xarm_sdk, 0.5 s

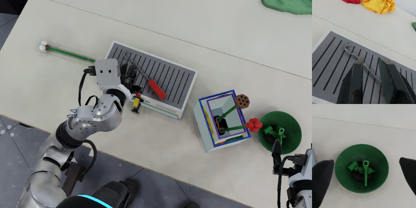R 361 -287 127, 86 28 -43, 31 -95 0, 81. L 361 155 146, 89 17 -42, 33 -88 34, 18. Camera 135 -28 827, 24 11 -96, 44 -90 0
right.set_servo_cartesian([361.3, -287.0, 127.4, -179.8, -64.4, 18.0])
right.set_gripper_position(838)
left.set_servo_cartesian([360.7, 154.6, 145.9, 141.1, -57.4, 54.5])
left.set_gripper_position(188)

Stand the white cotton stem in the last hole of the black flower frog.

right.set_servo_cartesian([361.5, -286.9, 127.5, -179.8, -64.4, 18.0])
right.set_gripper_position(850)
left.set_servo_cartesian([355.0, 218.7, 130.0, 138.1, -47.6, 69.6])
left.set_gripper_position(183)
